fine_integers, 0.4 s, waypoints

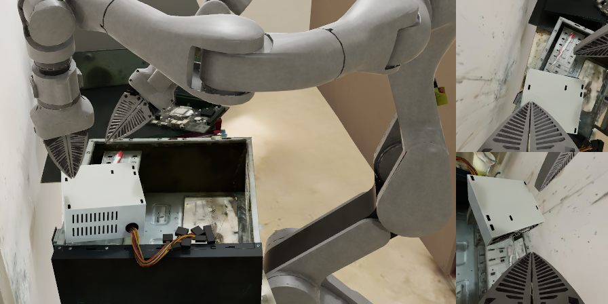R 415 106 269, 59 48 -65, 77 -9 63, 0. L 434 276 303, 9 -14 -99, -80 -60 2, 0. Base. Camera -4 1151 978, 13 -82 -56, -99 -16 0
41544,10644,26863,18498,20289,12466,0,43378,27595,30312,27223,-13582,2164,0,0,0,0

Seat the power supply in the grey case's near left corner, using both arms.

43131,12953,27036,16246,22877,10928,0,41461,28826,30971,27784,-16085,334,0,-4,3,0
